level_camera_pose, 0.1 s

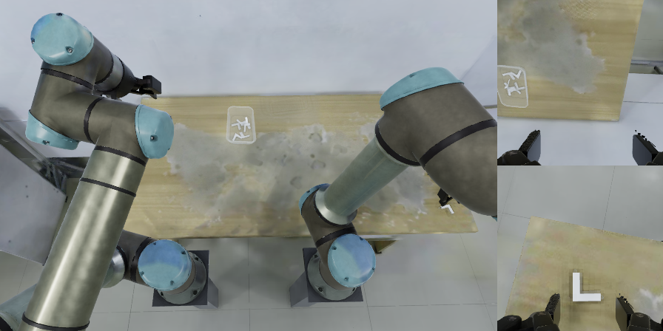R 668 947 384, 3 98 -18, -98 -1 -21, 56. L -278 579 517, -1 89 45, -100 1 -4, 87. Camera 994, 0 88 48, 100 0 0
R667737346503598482402499479056 L430645379499589545400501496087

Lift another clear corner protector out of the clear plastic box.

R667736347503598483402499478056
